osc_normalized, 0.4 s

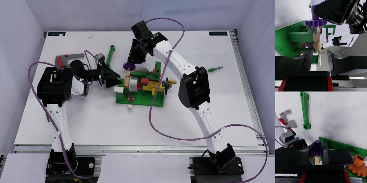R 484 59 113, 40 40 -82, -9 -88 -47, 18. L 378 113 117, 15 -99 0, -1 0 100, 49. Camera -155 3 955, 48 2 -88, 0 -100 -2

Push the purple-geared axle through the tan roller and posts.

[-0.017, 0.011, -0.001, -0.010, 0.005, -0.002, 1.00, 0.000, 0.000, 0.000, 0.000, 0.000, 0.000, -0.18]
